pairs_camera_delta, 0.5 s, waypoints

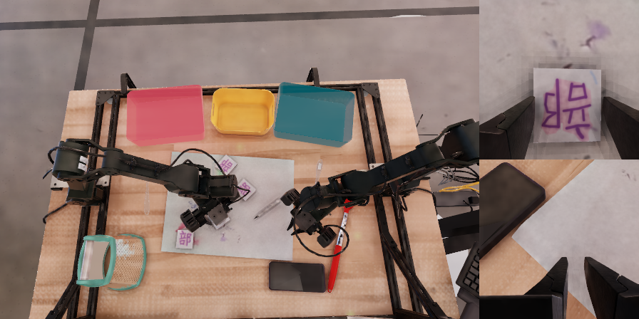R 154 205 899, -51 65 56, -63 -73 26, 10. L -68 174 947, 25 59 77, -79 58 -19, 49. Camera 972, -2 -33 -94

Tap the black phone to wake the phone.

R: position x=+17 y=+115 z=-35 rotation rx=+4.3 ry=+4.3 rz=-4.3 grip=-10 | L: grip=-5
